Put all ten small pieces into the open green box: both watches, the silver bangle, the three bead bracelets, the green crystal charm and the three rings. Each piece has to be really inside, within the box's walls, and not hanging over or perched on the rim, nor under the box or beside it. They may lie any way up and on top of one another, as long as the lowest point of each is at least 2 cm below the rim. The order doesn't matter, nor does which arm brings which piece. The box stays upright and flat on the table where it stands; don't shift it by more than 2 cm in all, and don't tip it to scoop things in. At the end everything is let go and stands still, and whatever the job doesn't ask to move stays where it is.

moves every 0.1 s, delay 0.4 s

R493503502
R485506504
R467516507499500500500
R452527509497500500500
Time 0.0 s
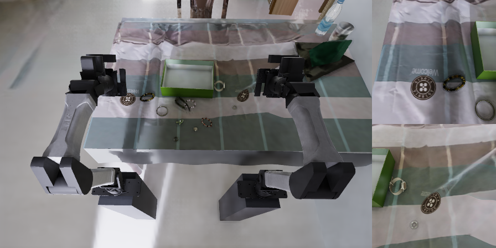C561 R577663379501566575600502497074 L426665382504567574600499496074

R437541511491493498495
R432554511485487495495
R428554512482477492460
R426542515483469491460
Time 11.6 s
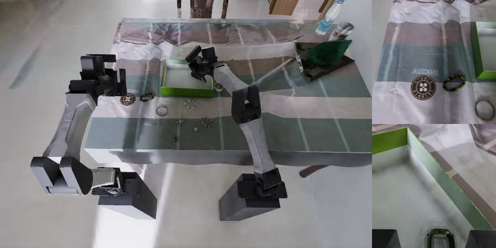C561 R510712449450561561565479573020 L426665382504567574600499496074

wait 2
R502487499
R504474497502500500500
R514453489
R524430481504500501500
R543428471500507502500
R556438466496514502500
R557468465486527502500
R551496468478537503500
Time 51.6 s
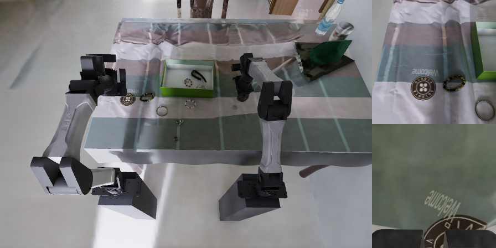C561 R570720409498598518599500515000 L426665382504567574600499496074

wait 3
R500493499
R500487498
R501474495
R501460494
R501448499504500500540
R501437508509500500540
R501438513511500500535
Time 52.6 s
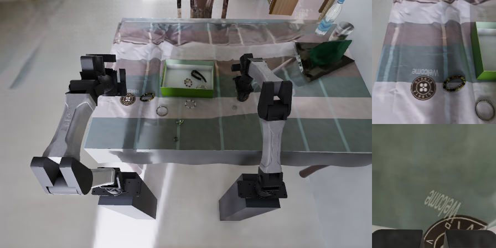C561 R570721408498599516599500515000 L426665382504567574600499496074

R501445513511500500514
R501459511510500500500
R501469508508500500500
R501472507508500500500
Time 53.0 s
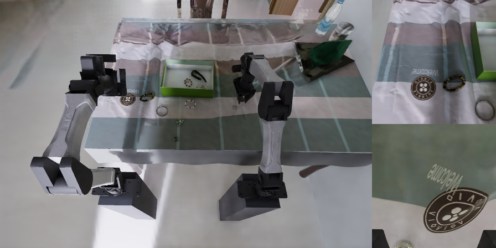C561 R571714402498600508599501514038 L426665382504567574600499496074

R501472507508500500500
R501472507507500500500
R501473507507500500500
R501476507507500500500
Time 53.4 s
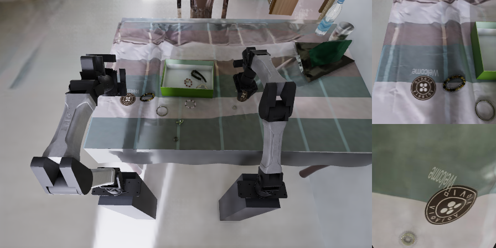C561 R571709403498599511599501515045 L426665382504567574600499496074

R501483506505500500500
R501492504
hold
R500504498
R500504499
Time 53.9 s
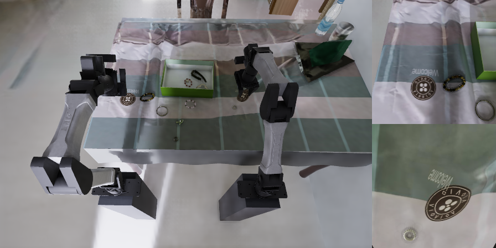C561 R571703405498599516599500514045 L426665382504567574600499496074

R500504499
R500504499
R500504500
R500504500
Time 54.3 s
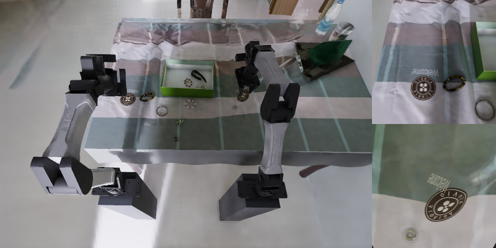C561 R571701405498598518599500514045 L426665382504567574600499496074

R500504500
R500504500
R500504500
R500504500
R500504500
R500504500
R500503500
R500503500
R500503500
R500502500
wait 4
R499506498
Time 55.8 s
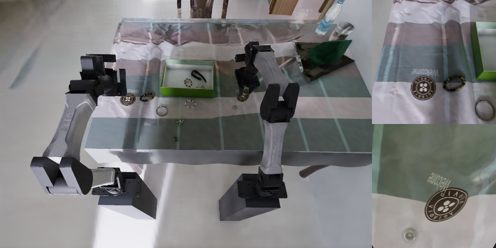C561 R571702405498599517599500514045 L426665382504567574600499496074

R499512496498500500500
R498525497
R498537498496500500500
R498542499496500500500
R497542499496500500500
R497534498
R497526499499500500500
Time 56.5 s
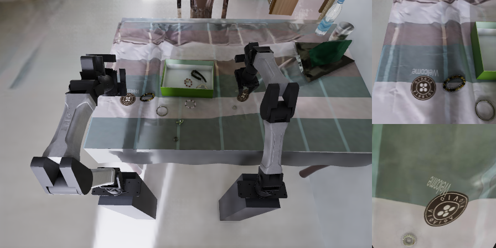C561 R571705407498598519599500514045 L426665382504567574600499496074

R498519498
R498516497
R498513495
R498511494
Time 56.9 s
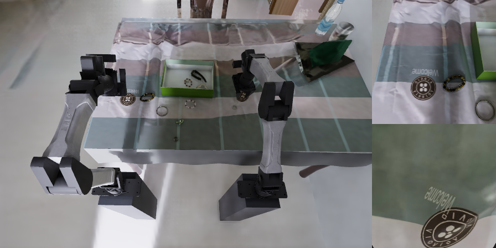C561 R571716409498598518599500514045 L426665382504567574600499496074

R498508495
R497507495
R497507495
R498507495
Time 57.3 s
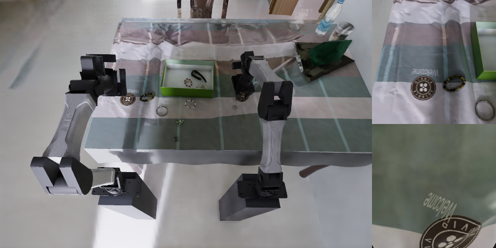C561 R571718410498598518599500514045 L426665382504567574600499496074

R499506495
R499504496
R499502498
hold
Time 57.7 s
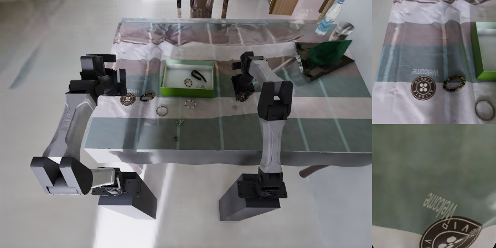C561 R571719410498598518599500514045 L426665382504567574600499496074

hold
hold
R500500500501500500460
R500500500501500500460
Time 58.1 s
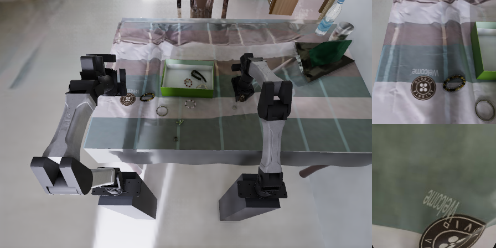C561 R571720409498599517599500514045 L426665382504567574600499496074

R500499499500500500471
R500499497499500500492
R499499498
R499499498
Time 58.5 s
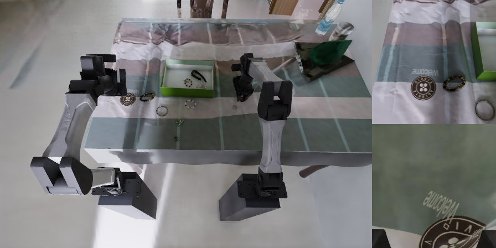C561 R571721409498598518599500514019 L426665382504567574600499496074

R499499498
R500499498
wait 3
R499493498
R500487497
R500474495
R501460502504500500500
R500449506507500500540
R500438514512500501540
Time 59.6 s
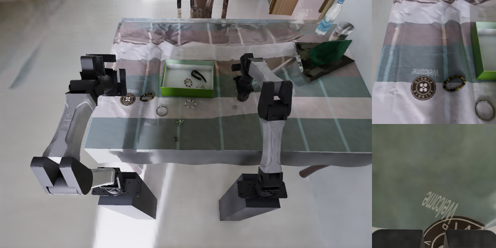C561 R571721408498599516599500514000 L426665382504567574600499496074

R500441518514500501536
R500449517513500501514
R500464515511500500500
R500474513509500500500
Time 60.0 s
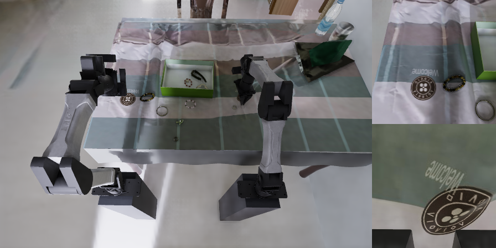C561 R571717401498600506599501514019 L426665382504567574600499496074

R500477513509500500500
R500477513509500500500
R500477513509500500500
R500477513509500500500
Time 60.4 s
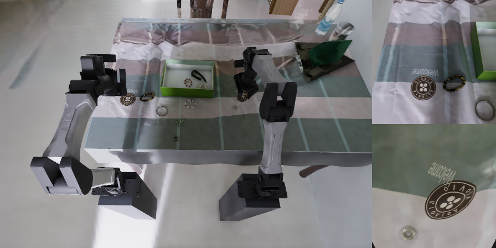C561 R571708402498599510599501514044 L426665382504567574600499496074

R501478512508500500500
R501484509506500500500
R500492505503500500500
hold
R501504500
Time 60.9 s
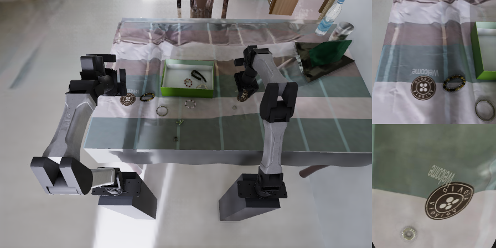C561 R571705403498599513599501514044 L426665382504567574600499496074

R501504500
R500504500
R500504500
R500504500
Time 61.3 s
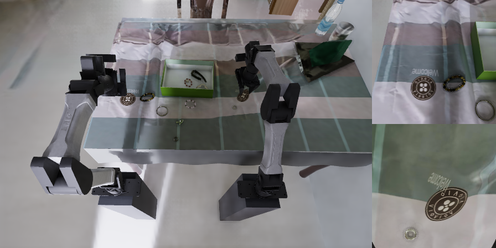C561 R571701405497598518599500515044 L426665382504567574600499496074

R500504500
R500504500
R500504499
R501505499
R501505499
R500505499
R500505499
R500505499
R500504499
R500503499
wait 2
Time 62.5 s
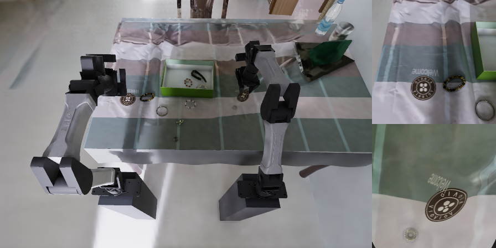C561 R571701406497598518599500515044 L426665382504567574600499496074

hold
R500507497499500500500
R500513496497500500500
R500526497497500499500
R499536499497500499500
R500541500497500500500
R500540500497500500500
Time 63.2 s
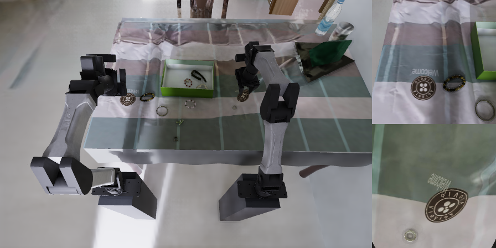C561 R571702406497598517599500515044 L426665382504567574600499496074

R499531500
R499524501
R500518500499500500500
R500514500
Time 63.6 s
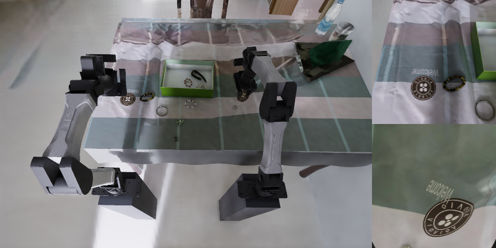C561 R571712408497598518599500515044 L426665382504567574600499496074

R500509498
R500508497
R500507497
R500506497
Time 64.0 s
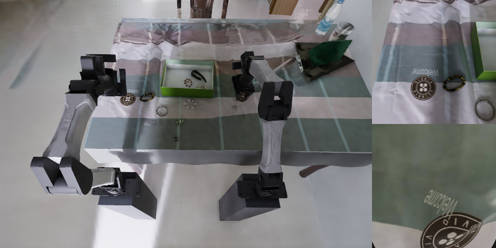C561 R571718409497598518599500515044 L426665382504567574600499496074

R500505497
R500505497
R500505496
R500504497
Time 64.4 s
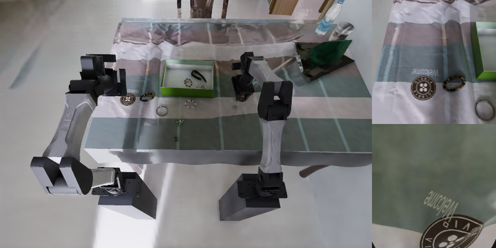C561 R571719409497598517599500515044 L426665382504567574600499496074

R500502498
hold
hold
R500500500501500500460
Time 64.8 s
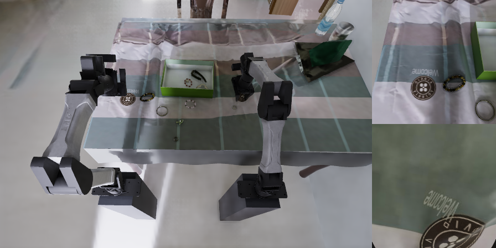C561 R571720409497599517599500515044 L426665382504567574600499496074

R500500501501500500460
R500499499500500500472
R498496499500500500493
R497496499
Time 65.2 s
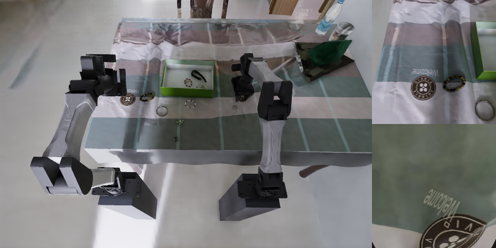C561 R571720408497599516599500515044 L426665382504567574600499496074

R498496499
R498496499
R499496499
R499496499
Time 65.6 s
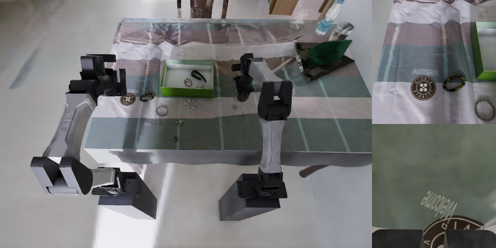C561 R571721409499598517599499514000 L426665382504567574600499496074

R499496499
R499496499
R499496499
R499496500
R499496500
R499496501
R499496501
R499496501
R499496504
R500496505
R500496504
R500496504
R500497504
R500497503
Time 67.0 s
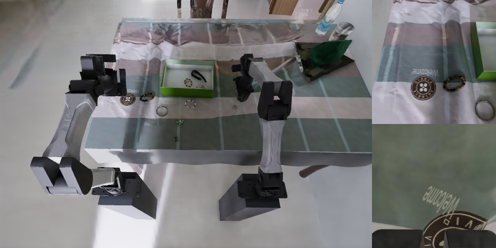C561 R571721408498599515599500514000 L426665382504567574600499496074

R500497502
R500497502
R500497501
R500497501
R500497501
R500497501
R500497501
R500497501
R500498501
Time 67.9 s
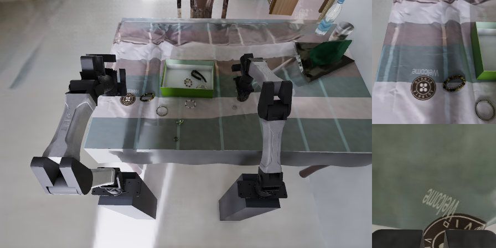C561 R571721408498599516599500514000 L426665382504567574600499496074

R500493499
R500488498
R501475495
R501464495
R501459496501499500540
R501459498502500500540
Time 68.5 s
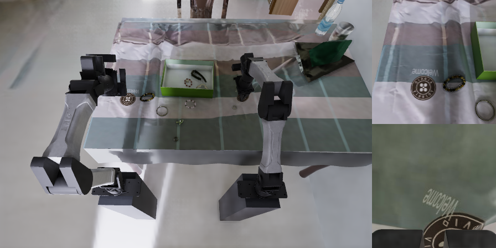C561 R571719408498599517599500514000 L426665382504567574600499496074

R501470497501500500536
R501481497501500500514
R501493497
R501499497
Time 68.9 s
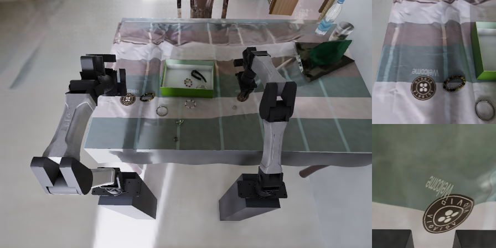C561 R571708406498599516599500514020 L426665382504567574600499496074

R501502498
R501502498
R501502498
R501502498
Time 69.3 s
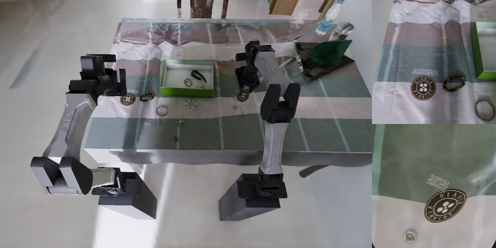C561 R571701406498598519599500514044 L426665382504567574600499496074

R501502499
R501502499
R501503500
R501503500
R501503500
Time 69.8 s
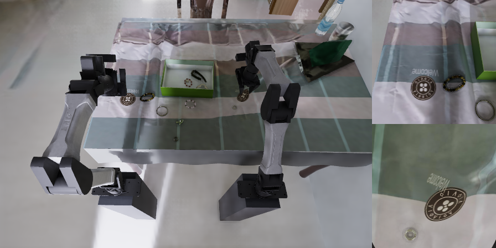C561 R571701405498598518599500514044 L426665382504567574600499496074

R501504499
R501504499
R500504499
R500504499
R500504499
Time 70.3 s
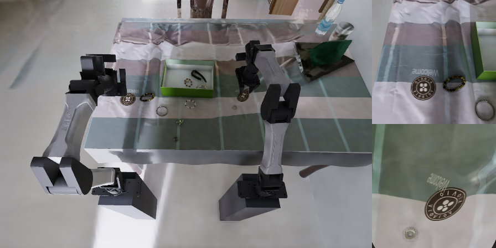C561 R571700405498598518599500514044 L426665382504567574600499496074

R500504499
R500504499
R500504499
R500504499
R500504499
R500503499
R500504499
R500503499
R500503499
R501510497497500500500
R501517495496499500500
R500530497495499500500
R499539500496499500500
R499540503
R499536503
R499528505500500500500
R499522505
R500515503
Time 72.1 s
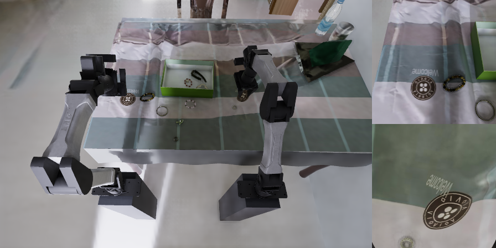C561 R571710406498599515599500514044 L426665382504567574600499496074

R500511503500500500500
R500507502
R500503501
R500502499
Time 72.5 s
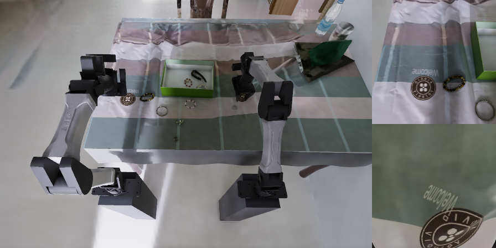C561 R571719408498599515599500514044 L426665382504567574600499496074

R500502499
R499502499
hold
hold
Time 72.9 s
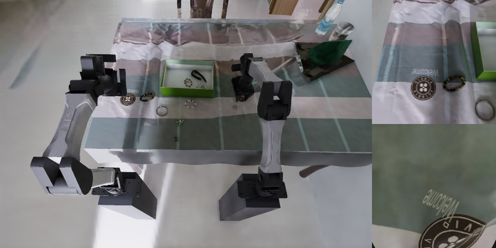C561 R571721408498599516599500514044 L426665382504567574600499496074

hold
R500502500
R500503500
R500503500500500500460
R500503500500500500460
R500503499500500500471
R499503498499500501492
R498503498
R498503498
R498503498
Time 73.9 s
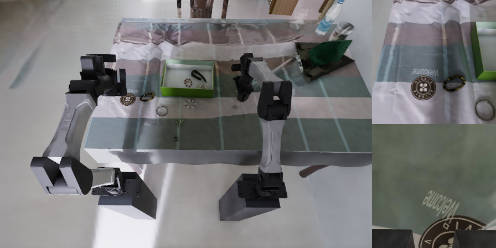C561 R571721409498599516599499515004 L426665382504567574600499496074

R497503498
R497503498
R498502498
R498503498
R498503498
R497503498
R497503498
R497503498
R498497497
R498491495
R498477493
R498464491
R499452495502500501540
R501441506508501500540
R501439512512501500536
R501442513513501500514
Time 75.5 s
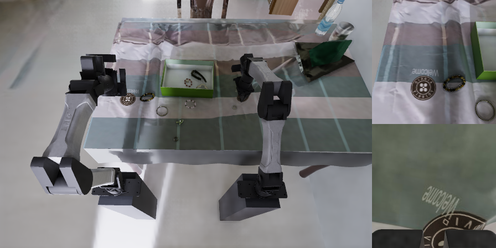C561 R571721406498599511599500515000 L426665382504567574600499496074

R501453512511501500500
R501462511509501500500
R501468510509501500500
R500470510509500499500
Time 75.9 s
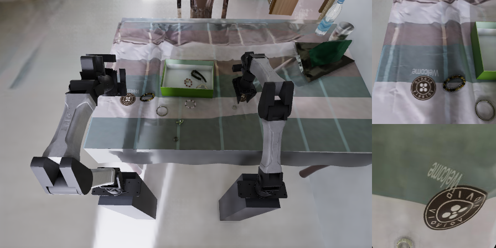C561 R571714402497600507599502515046 L426665382504567574600499496074

R500471510509500499500
R501471510509501499500
R502473510508501499500
R502479507506501499500
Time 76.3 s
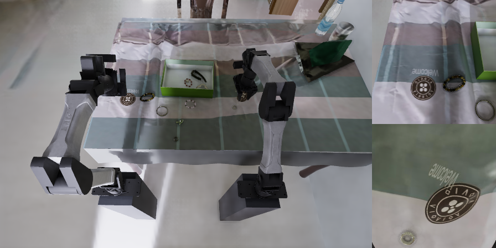C561 R571710402497600508599502515044 L426665382504567574600499496074

R501490502
hold
R501505498
R501505498
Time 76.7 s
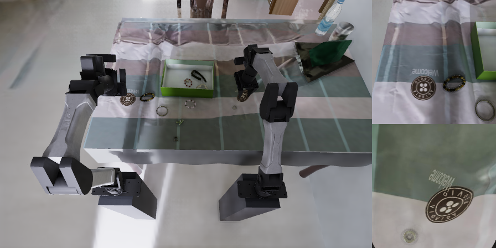C561 R571705405497599515599501515044 L426665382504567574600499496074

R501505499
R501505499
R500504499
R500504499
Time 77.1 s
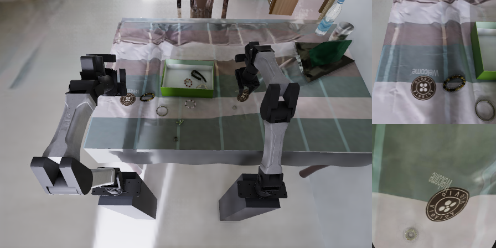C561 R571702405497599517599501515044 L426665382504567574600499496074

R500504499
R500504499
R500504499
R500504500
R500504500
R500504500
R500504500
R500504500
R500503500
R500502500
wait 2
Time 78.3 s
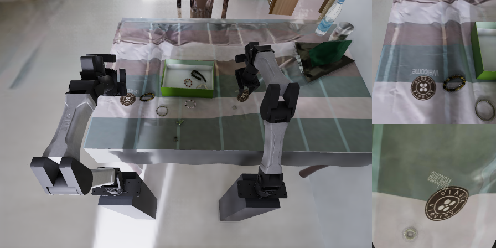C561 R571702405497599516599500514044 L426665382504567574600499496074

hold
R495504494498500500500
R490508487497500500500
R481519477493500500500
R473524468490499499500
R475524476495499499500
R481524485
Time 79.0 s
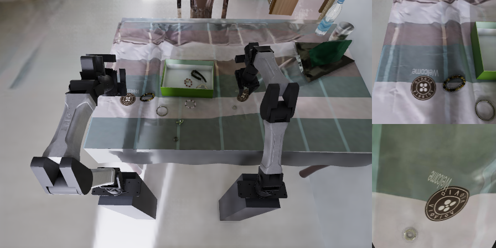C561 R571704404497599515599500514044 L426665382504567574600499496074

R491519494
R497512499503502500500
R498506504504501500500
R498506501
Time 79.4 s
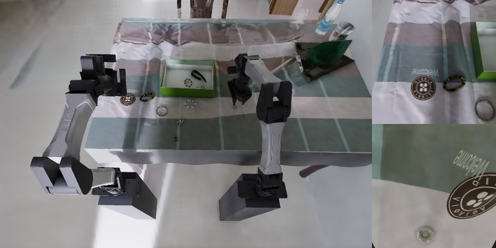C561 R563715397498600505599501516044 L426665382504567574600499496074

R498502499
R498502498
R498502498
R498502498
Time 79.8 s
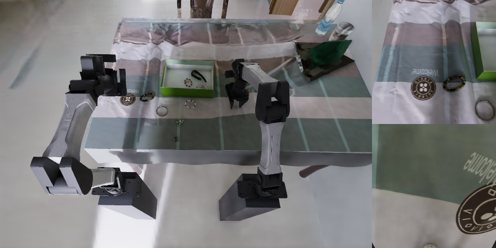C561 R562721397498600508599501515044 L426665382504567574600499496074

R498502498
R498502498
R498502498
R498502498
R498502498
R498502498
R498503498
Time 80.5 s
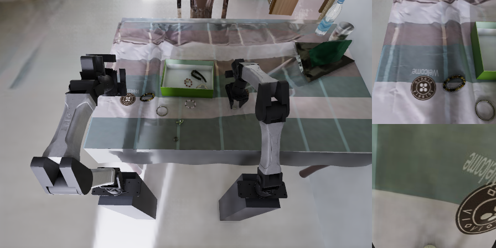C561 R562721398499600508599500514044 L426665382504567574600499496074

R498503498501500501460
R498503498501500501460
R499503495499500501470
R499500494498499501484
R499500494498499501485
R499500494498499501485
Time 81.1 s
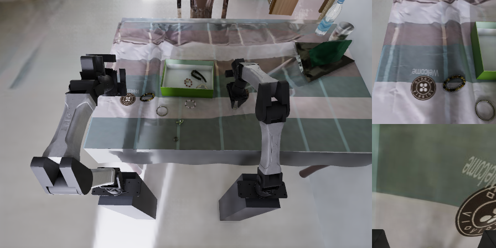C561 R562721399499599510599500514023 L426665382504567574600499496074

R499500494
R500500494
R500500494
R500500494
R500500494
R500500494
R500500495
R500500495
R498494496
R495487497
R487470504
R478452517503500501490
R464438535513500504490
R455436539517501506490
